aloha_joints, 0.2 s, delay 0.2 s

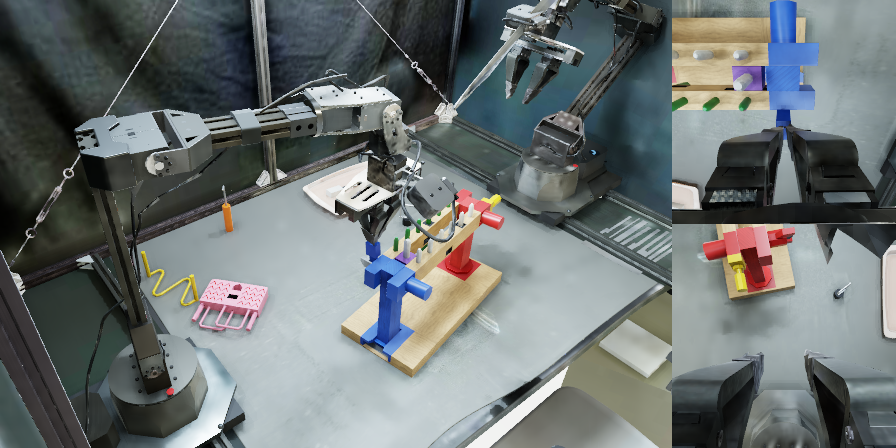R joints -1 -52 28 1 85 0, -1 -293 308, -1 46 -89, 100 0 0, 28. L joints -11 1 3 0 86 66, -64 115 212, 1 0 -100, -20 98 0, 0. Camera -573 586 755, 63 -49 -60, -62 -79 0
[-0.197, 0.014, 0.052, -0.001, 1.502, 1.159, 0.00, -0.018, -0.914, 0.492, 0.010, 1.487, -0.001, 0.44]

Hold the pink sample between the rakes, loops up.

[-0.102, -0.048, -0.028, -0.013, 1.621, 1.085, 0.51, -0.020, -0.880, 0.489, 0.010, 1.486, -0.006, 0.44]
